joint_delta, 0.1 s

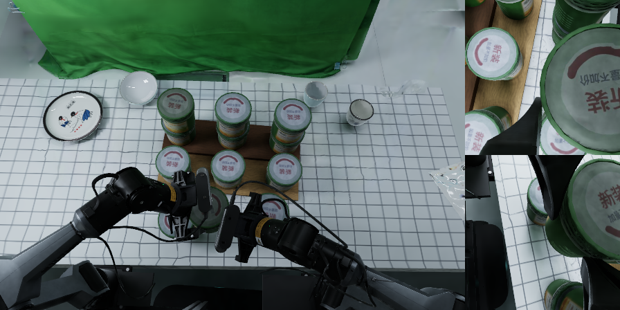R joints 62 66 -52 -5 39 -20, 144 -34 208, 27 52 -81, 96 -19 20, 0. L joints -46 76 -66 -14 64 39, 169 43 206, 6 -43 -90, -99 -14 0, 94. Camera 12 -29 938, 38 0 -93, 4 -100 2

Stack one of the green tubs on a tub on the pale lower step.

R402563414629502267500 L533480466518501407459
